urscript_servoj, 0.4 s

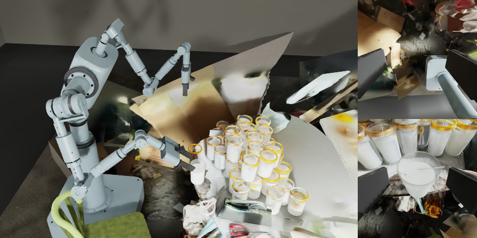R joints 135 -75 -100 -114 14 73 7, 539 -263 128, 78 13 -61, 17 -99 0, 88. L joints -147 -90 101 -114 -11 141 -17, 457 401 161, 0 -3 -100, -2 -100 3, 88. Camera 615 -1624 1325, -8 82 -56, 100 10 0
servoj([2.3505, -1.3121, -1.7414, -1.9816, 0.2430, 1.2800, 0.1206]) # right
rq_move(1) # right
servoj([-2.5613, -1.5718, 1.7613, -1.9967, -0.1881, 2.4678, -0.3004]) # left
rq_move(1) # left

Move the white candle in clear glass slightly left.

servoj([2.3719, -1.3199, -1.7572, -1.9043, 0.2368, 1.2283, 0.1151]) # right
